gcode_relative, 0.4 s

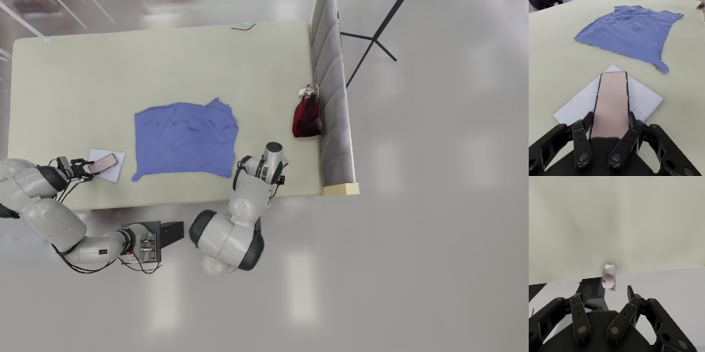R 245 -497 103, -42 5 -91, -16 -99 2, 77. L 419 549 32, 29 -57 -77, -89 -46 1, 77. Camera 183 -469 1315, 10 0 -100, -6 -100 -1

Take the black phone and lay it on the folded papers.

T1 G91 G1 X0.4 Y0.9 Z0.4 A-0.2 B0.1 C0.1 S77.6
T2 G91 G1 X-0.1 Y0.3 Z0.0 A0.0 B0.0 C0.0 S36.6
